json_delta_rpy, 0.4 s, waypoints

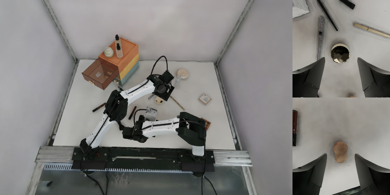R 160 -27 66, 72 -24 -65, -31 -95 0, 63. L 378 -107 66, 40 -26 -88, -53 -85 0, 76. Camera -196 -7 989, 52 0 -86, 2 -100 1

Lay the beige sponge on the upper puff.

{"right": {"position": {"x": 5.7, "y": 0.1, "z": -47.8}, "rotation": {"roll": 0.0, "pitch": 0.3, "yaw": 1.0}, "grip": 0.73}, "left": {"position": {"x": 0.0, "y": 4.5, "z": -47.5}, "rotation": {"roll": 0.9, "pitch": 1.1, "yaw": 0.0}, "grip": 0.90}}
